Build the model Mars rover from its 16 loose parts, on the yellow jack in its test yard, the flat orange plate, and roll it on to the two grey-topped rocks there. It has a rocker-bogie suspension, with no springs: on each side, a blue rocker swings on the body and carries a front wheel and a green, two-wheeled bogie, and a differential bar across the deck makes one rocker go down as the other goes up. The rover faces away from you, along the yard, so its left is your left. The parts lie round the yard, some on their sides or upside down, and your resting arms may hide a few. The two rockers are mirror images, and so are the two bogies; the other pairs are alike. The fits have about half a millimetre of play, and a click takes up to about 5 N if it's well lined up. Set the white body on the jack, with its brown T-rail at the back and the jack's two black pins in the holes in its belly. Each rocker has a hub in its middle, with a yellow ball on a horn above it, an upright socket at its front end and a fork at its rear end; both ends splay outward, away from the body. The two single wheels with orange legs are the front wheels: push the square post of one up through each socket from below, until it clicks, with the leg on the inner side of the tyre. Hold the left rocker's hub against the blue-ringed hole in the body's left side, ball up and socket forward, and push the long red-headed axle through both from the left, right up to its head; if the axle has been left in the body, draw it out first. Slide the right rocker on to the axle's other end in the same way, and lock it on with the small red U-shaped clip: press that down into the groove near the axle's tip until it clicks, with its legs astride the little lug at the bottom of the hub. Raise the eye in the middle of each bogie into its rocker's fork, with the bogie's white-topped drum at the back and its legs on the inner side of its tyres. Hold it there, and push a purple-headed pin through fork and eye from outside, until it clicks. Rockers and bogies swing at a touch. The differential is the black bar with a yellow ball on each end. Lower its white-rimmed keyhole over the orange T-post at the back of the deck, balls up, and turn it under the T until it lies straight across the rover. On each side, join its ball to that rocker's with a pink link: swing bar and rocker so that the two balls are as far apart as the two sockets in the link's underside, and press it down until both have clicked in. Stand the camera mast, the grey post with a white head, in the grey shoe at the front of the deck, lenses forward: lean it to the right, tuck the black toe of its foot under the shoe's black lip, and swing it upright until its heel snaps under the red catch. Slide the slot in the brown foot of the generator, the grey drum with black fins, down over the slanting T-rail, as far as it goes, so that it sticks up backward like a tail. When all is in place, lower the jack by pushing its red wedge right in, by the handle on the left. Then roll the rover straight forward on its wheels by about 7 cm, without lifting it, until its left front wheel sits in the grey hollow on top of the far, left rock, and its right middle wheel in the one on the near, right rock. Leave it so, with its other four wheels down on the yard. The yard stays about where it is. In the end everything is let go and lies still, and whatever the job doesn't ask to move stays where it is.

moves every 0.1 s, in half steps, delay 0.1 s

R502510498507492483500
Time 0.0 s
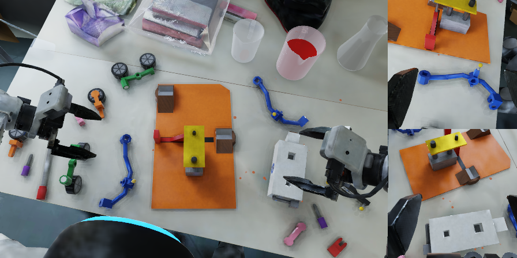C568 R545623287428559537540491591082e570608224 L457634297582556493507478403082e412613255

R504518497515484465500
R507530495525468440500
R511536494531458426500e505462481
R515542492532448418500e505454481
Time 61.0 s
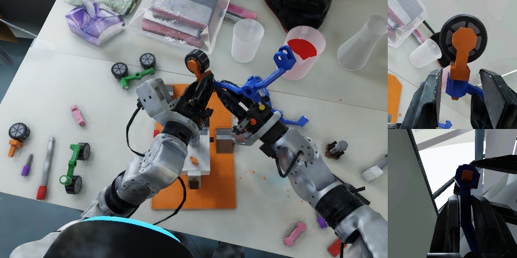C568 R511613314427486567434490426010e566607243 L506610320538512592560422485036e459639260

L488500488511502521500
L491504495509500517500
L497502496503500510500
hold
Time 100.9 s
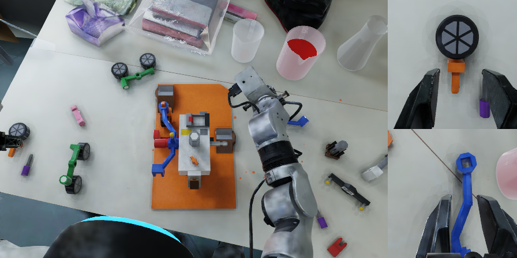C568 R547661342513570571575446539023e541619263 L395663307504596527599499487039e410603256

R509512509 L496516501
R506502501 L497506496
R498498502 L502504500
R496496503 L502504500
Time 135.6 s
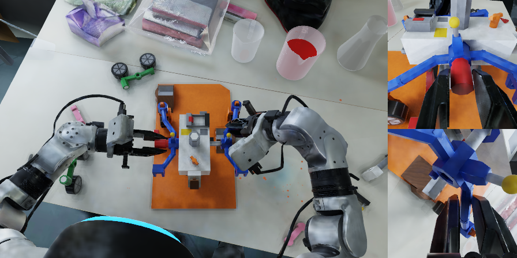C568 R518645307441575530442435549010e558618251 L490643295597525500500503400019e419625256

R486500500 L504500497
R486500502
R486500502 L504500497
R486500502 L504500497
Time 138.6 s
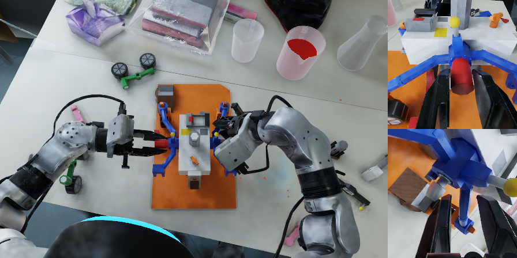C568 R512645307442575531442435548023e557619250 L490643295597525501500503400019e419625256

R557480465496518527519
R570498453493532550519
R576508442492552570511
R576500440496564581500
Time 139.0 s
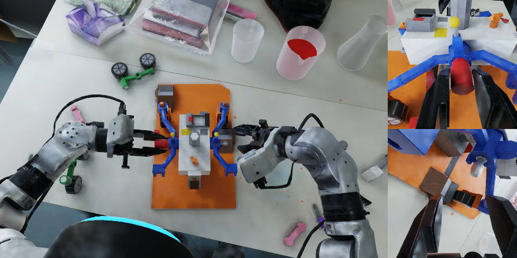C568 R523646300434566536463430561040e562620238 L490643295597525501500503400019e419625256

R571494437496574583500
R572488439498578583500
R569484437496584578500
R569486435493588574500
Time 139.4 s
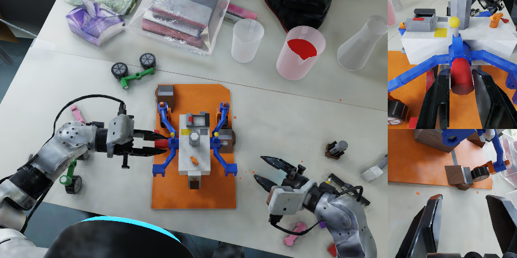C568 R537649287432536564529433568041e562623213 L490643295597525501500503400019e419625256

R566492431490592568500
R566498429489594562500
R566506425486598557500
R565514421484598553500e408474411
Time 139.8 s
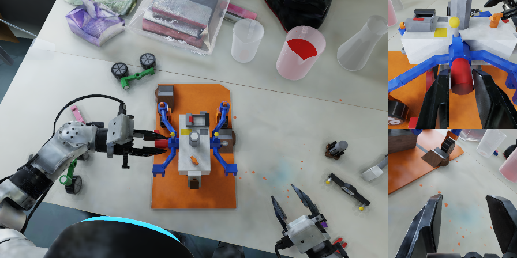C568 R550649274468520593584461538041e551621191 L490643295597525501500503400019e419625256

R562522416481600549500e404472426
R562528412481602547500
R553534409478602542500
R549540408478602540500
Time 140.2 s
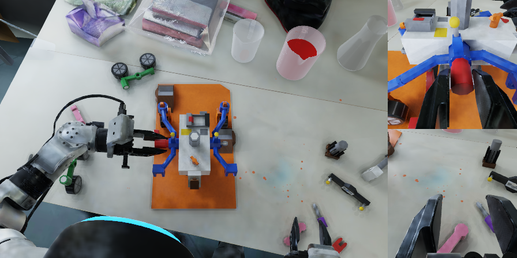C568 R564653259523527593597489479041e535617178 L490643295597525501500503400019e419625256

R536544416477590534500
R527546423478582530500
R515540439479562521500
R507534450482548517500
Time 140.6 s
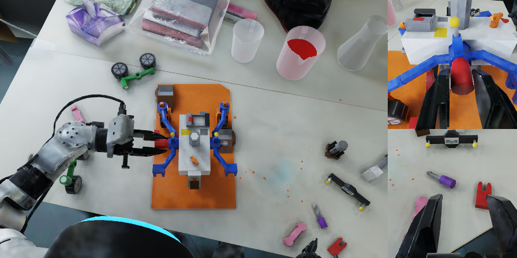C568 R572659245562544566573501431041e526617176 L490643295597525501500503400019e419625256

R497522470489524510500
R491514481493510507500
R490508489
R491506491
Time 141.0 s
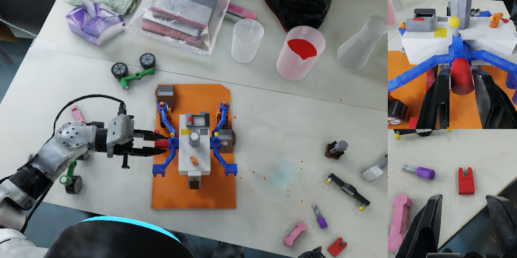C568 R574662241568550553561501421041e523619177 L490643295597525501500503400019e419625256

R491504491
R491502493
R491502495
R495500497
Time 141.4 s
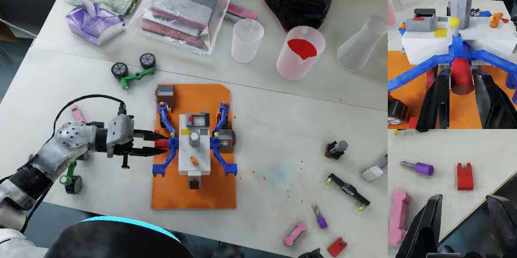C568 R573662240568551553561501421041e523618177 L490643295597525501500503400019e419625256

R497502496
hold
hold
hold
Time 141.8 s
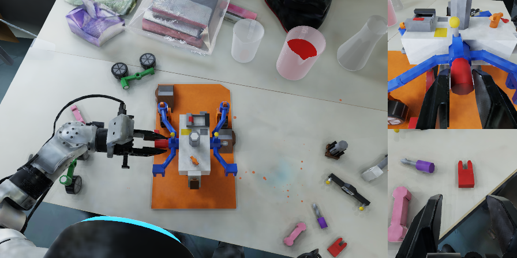C568 R572663240568552553561501421041e523618177 L490643295597525501500503400019e419625256

hold
R520514509499500496500
R539526520499498494500
R548532525499498494500
R545532519
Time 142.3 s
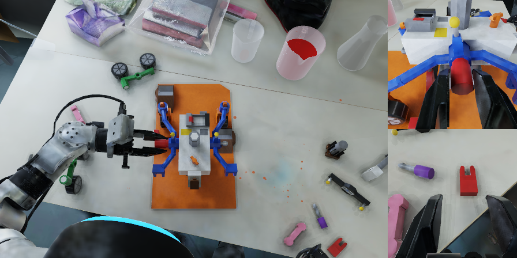C568 R576665243568549554562500422041e525621179 L490643295597525501500503400019e419625256

R528522508
R514512502
R506506497498502502467
R504506497498500502467
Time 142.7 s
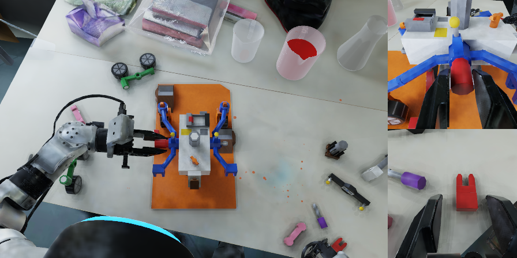C568 R580667245569548554562498422035e529625181 L490643295597525501500503400019e419625256

R502504500498500502479
R500506500498500502489
R500506498498500502489
R500504498498500502489
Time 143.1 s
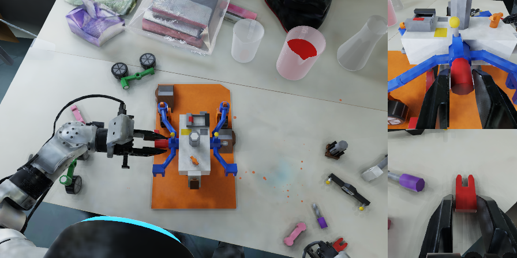C568 R581667245569548554562498422020e529625181 L490643295597525501500503400019e419625256

R500504498
R500504498
R498504498
R498504498
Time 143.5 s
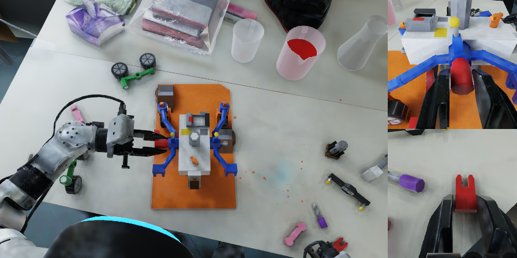C568 R581667245569549554562499422020e529625181 L490643295597525501500503400019e419625256

R498504498
R498504498
R498504498
R498504498
R496482503499498496490
R495460507499494492490
R476432532499476466490
R461408561503460441490
R441402578506444416490
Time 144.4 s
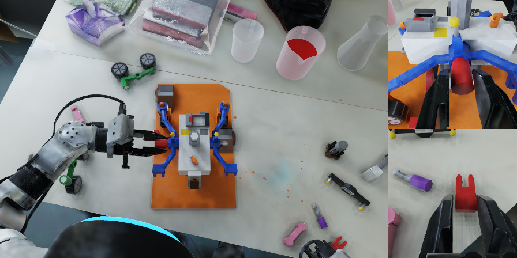C568 R578662247568545557567491427020e530623180 L490643295597525501500503400019e419625256

R428400586510434405490
R422406585515430401490
R417414581521428400490
R416424571526428401490
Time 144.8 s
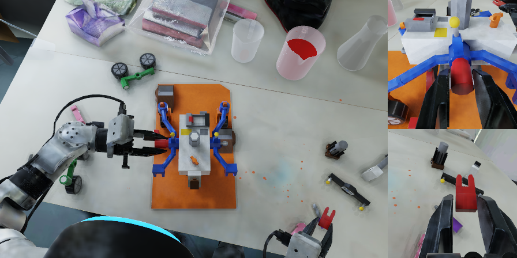C568 R568647260557508582574453452019e532624181 L490643295597525501500503400019e419625256

R415434563528426403490
R419446555530426406490
R426454548533428408490
R431466541533430408490
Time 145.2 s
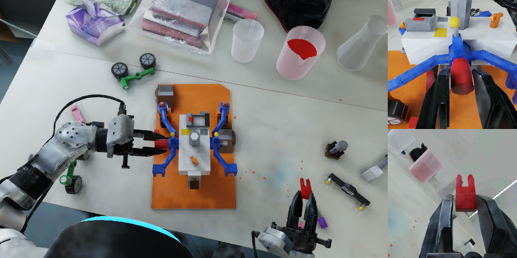C568 R555636272512472595552420470019e543627189 L490643295597525501500503400019e419625256

R435474536533430408490
R438482532533432410490
R444488529535432412490
R448494528535434412490
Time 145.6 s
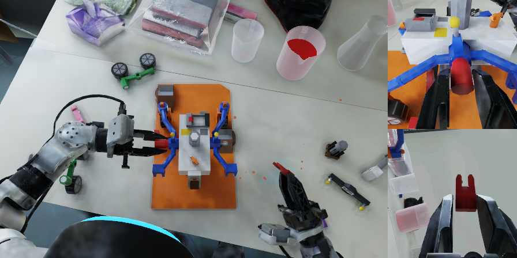C568 R543631280454462580515408464019e556627205 L490643295597525501500503400019e419625256

R450500528533434412490
R451502526533434412490
R456502527533434410490
R461504526531438412490
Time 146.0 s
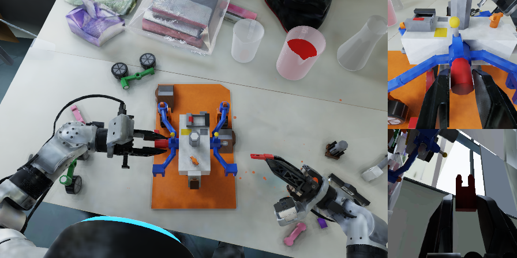C568 R533629285412483545486419443019e564621225 L490643295597525501500503400019e419625256

R465506525532440414490
R471508523527446423490
R477510520524450430490
R480512517519458438490
